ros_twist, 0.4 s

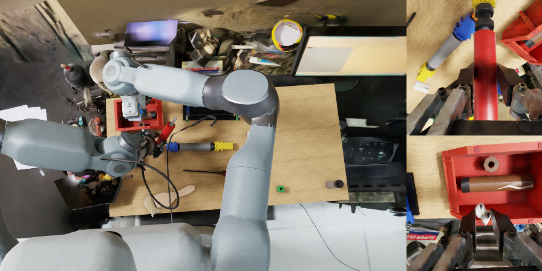R 455 19 252, 0 -1 -100, -2 100 -1, 19. L 331 -43 282, 26 -29 -92, 77 64 1, 26. Camera 145 -157 1460, 16 -1 -99, -7 -100 0

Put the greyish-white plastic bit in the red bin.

right_twist: {linear: {x: -0.001, y: -0.006, z: -0.116}, angular: {x: 0.00, y: 0.00, z: -0.01}}
right_gripper: {position: 0.012}
left_twist: {linear: {x: 0.000, y: 0.000, z: 0.000}, angular: {x: 0.00, y: 0.00, z: 0.00}}
left_gripper: {position: 0.000}
